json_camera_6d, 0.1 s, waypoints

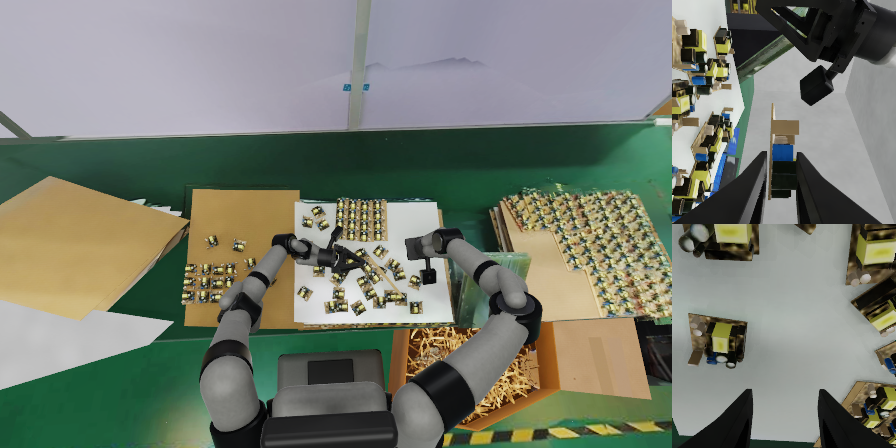R 257 83 1160, -5 16 99, -99 12 -7, 35. L 79 122 1124, 99 14 -7, 0 -42 -91, 16. Camera 1163, 1 -40 -91
{"right": {"position": [0.257, 0.083, 1.160], "rotation": [0.130, 0.980, -0.148, -0.990, 0.122, -0.068], "gripper": 0.035}, "left": {"position": [0.079, 0.122, 1.124], "rotation": [0.155, -0.895, 0.419, 0.000, -0.424, -0.906], "gripper": 0.016}}

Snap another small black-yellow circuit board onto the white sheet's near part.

{"right": {"position": [0.247, 0.088, 1.145], "rotation": [0.144, 0.978, -0.148, -0.989, 0.137, -0.062], "gripper": 0.036}, "left": {"position": [0.079, 0.122, 1.124], "rotation": [0.148, -0.894, 0.423, -0.005, -0.429, -0.903], "gripper": 0.000}}
